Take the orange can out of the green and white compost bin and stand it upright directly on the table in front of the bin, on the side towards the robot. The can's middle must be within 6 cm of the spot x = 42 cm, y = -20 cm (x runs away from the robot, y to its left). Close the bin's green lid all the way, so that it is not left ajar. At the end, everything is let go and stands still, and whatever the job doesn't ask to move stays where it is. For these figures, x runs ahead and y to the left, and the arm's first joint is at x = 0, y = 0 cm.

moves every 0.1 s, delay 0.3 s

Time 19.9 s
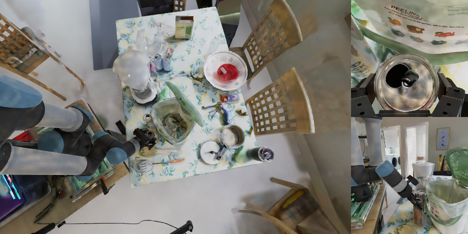C576 R464727279540582542573500431072

hold
hold
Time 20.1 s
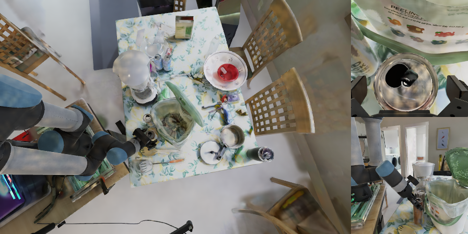C576 R464727279540582542573500431085

R500494499
R500488500
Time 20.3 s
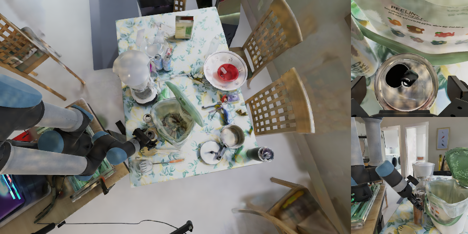C576 R464727279540582542573500431085

R500472500
R501461500
R501446499
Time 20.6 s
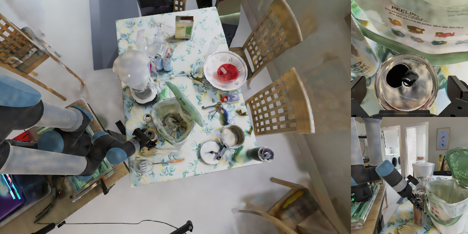C576 R463726279539582542573500431085

R501440499
R501432500
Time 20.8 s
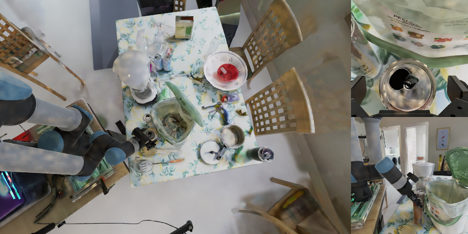C576 R463719279539582542573500431085

R502429500
R509428505498501501500
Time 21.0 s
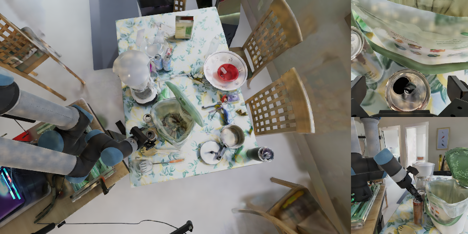C576 R463709279539582542573500431085

R515430509496502503500
R525436516494504506500
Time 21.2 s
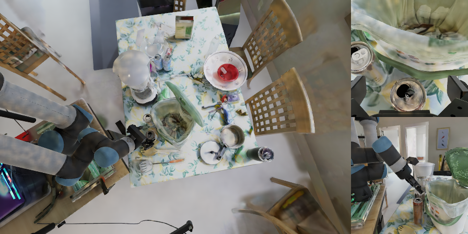C576 R464696279539582542573500431085

R531439520493505507500
R538445525493506509500
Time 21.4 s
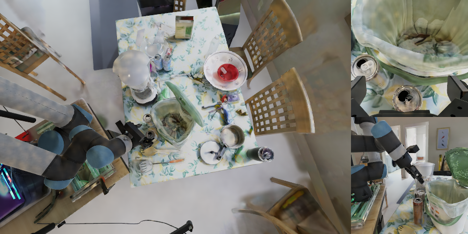C576 R466683280538583540572500431085

R540448527492506509500
R542450527492506510500
